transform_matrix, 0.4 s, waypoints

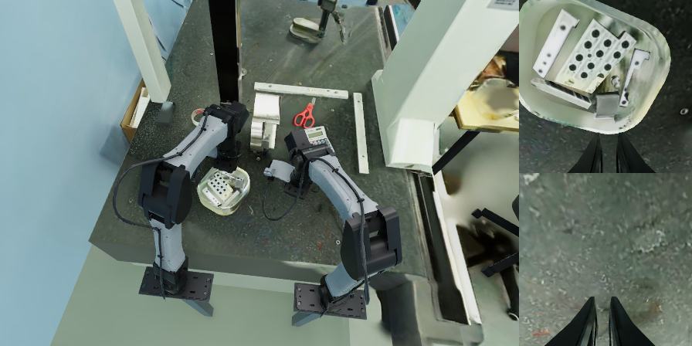R 299 -97 130, 18 8 -98, 95 -26 15, 13. L 345 114 138, 3 -1 -100, 100 -9 3, 14. Camera -147 -13 932, 52 3 -85, 10 -99 2
right matrix: 0.244 0.953 0.179 0.299 0.962 -0.261 0.082 -0.097 0.124 0.152 -0.981 0.130; gripper: 0.013
left matrix: 0.094 0.995 0.025 0.345 0.996 -0.094 -0.009 0.114 -0.006 0.026 -1.000 0.138; gripper: 0.014

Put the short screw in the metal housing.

done
